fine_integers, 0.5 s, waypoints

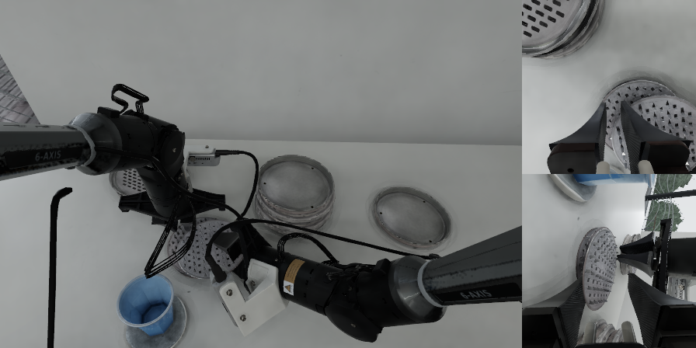R 283 84 52, 54 72 -44, 27 36 90, 52. L 346 174 40, 16 1 -99, 5 -100 0, 16. Camera 23 48 496, 70 -3 -71, -1 -100 3
28287,8411,5248,7639,22968,14255,5175,34626,17447,3988,-31220,-804,-2515,1571

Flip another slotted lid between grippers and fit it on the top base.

27672,7611,7297,7592,22895,14318,0,37649,21461,8776,-31175,-855,-2673,1630
